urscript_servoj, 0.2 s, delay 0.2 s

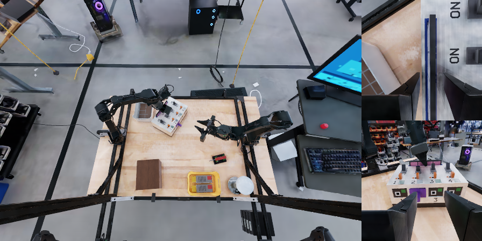R joints 4 81 21 47 32 9, 71 -88 165, 48 85 -21, 87 -49 0, 33. L joints 33 101 74 -50 -8 -26, 211 157 112, 22 -13 -97, -50 -87 0, 25. Camera -296 20 1054, 40 0 -91, 1 -100 0
servoj([0.0764, 1.4178, 0.3727, 0.8154, 0.5583, 0.1560]) # right
rq_move(149) # right
servoj([0.5799, 1.7564, 1.2909, -0.8737, -0.1352, -0.4526]) # left
rq_move(174) # left

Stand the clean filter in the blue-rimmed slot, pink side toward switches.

rq_move(147) # right
servoj([0.5783, 1.7366, 1.4085, -1.0150, -0.1363, -0.4559]) # left
rq_move(171) # left
